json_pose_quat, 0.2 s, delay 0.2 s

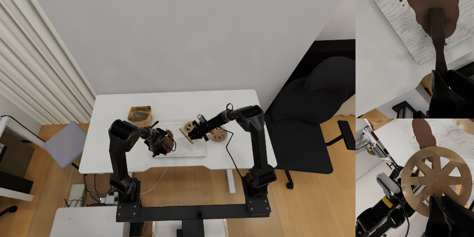R 276 -15 165, -27 84 -47, -48 -54 -69, 14. L 215 182 104, -2 2 -100, -55 -84 0, 19. Camera -189 45 1166, 51 1 -86, -3 -100 -3
{"right": {"position": [0.276, -0.015, 0.165], "rotation": [0.452, -0.844, 0.155, 0.245], "gripper": 0.014}, "left": {"position": [0.215, 0.182, 0.104], "rotation": [0.006, -0.958, 0.285, 0.014], "gripper": 0.019}}

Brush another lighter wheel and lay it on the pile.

{"right": {"position": [0.276, -0.014, 0.166], "rotation": [0.453, -0.843, 0.155, 0.247], "gripper": 0.000}, "left": {"position": [0.152, 0.186, 0.105], "rotation": [0.003, -0.960, 0.281, 0.013], "gripper": 0.000}}
